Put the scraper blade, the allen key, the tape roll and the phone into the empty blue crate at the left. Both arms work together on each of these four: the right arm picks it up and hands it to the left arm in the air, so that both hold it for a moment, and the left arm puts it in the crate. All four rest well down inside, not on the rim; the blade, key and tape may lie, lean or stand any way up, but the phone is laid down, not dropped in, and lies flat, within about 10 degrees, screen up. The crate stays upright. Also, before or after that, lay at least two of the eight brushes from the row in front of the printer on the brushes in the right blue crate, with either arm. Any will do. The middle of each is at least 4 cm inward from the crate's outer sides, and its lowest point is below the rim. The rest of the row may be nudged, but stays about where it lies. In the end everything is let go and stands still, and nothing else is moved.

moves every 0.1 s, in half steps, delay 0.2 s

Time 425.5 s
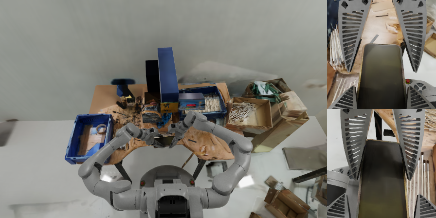C555 R507821399454588492484501599104e606751350 L497823398563577510516500401080e390751325

R540476509505488498490 L459500501500490500500
R530496507504490497490e518466496 L454506497497490501500
R530510502505484496490e514466498 L440498503498486499500
R532496516508482497490 L424498508500482500500
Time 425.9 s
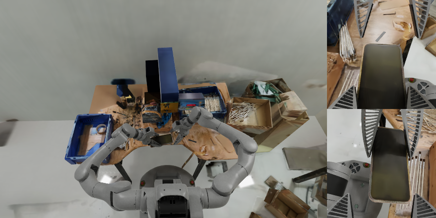C555 R516816399456589489475499597089e610746349 L489821400563577515524500403080e386748319

R521498511505488498490 L451506500497488501500
R522506505504488497490 L452506498497488501500
R530512502505484496490e507478499 L439496505498484499500e486494457
R534512504505480496490e507472499 L423500506499482502500e487494451
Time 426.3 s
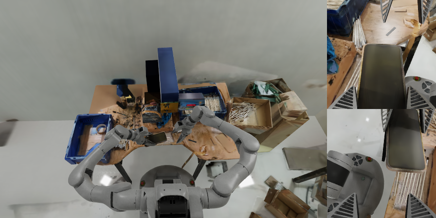C555 R520815402459590489464495593073e612742348 L477819402561576522534500406080e383744311

R521496511505488498490 L451518491495488502500
R520500508504488497490 L451518491496488500500
R529510504504484497490 L437502504498484499500
R532512503505480496490e504478500 L424506504497482501500e494506459
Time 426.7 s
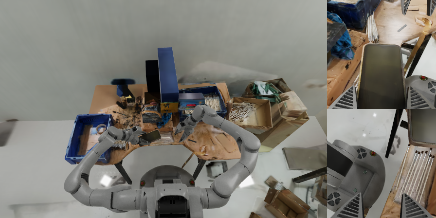C555 R525816403462592487455493589055e612739348 L466817403558576528543501410080e381743304

R522510500502488496490e504472502 L452510498496488500500e498526472
R517494511505488498490 L455520491494486499500
R522502509507482499490 L441506501496484498500
R532512503506480496490 L426510500496480500500
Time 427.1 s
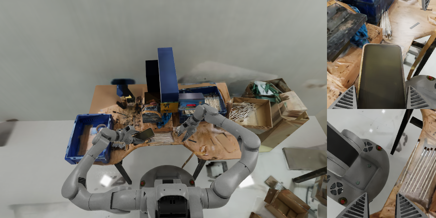C555 R530818403465593486445492583038e613736348 L454816406555576535552501415080e380743298

R523510498502488496490e501476503 L454512494496488500500e500526478
R523512498502488496490e500472504 L455514495496488500500e502532479
R522498514508482497491 L444502505499484497500
R529504510506480496495 L427504507498480499500
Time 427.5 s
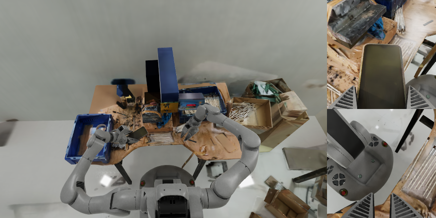C555 R535820403468594484436491576020e613734348 L442816406551577539560501420080e380745292

R521508502502488496500 L454512497496488498500
R522510500502488496500e498478504 L454510499496488498500
R530514499505482496500e498472504 L436506506498484499500
R528500512508480497500 L424508508497480501500
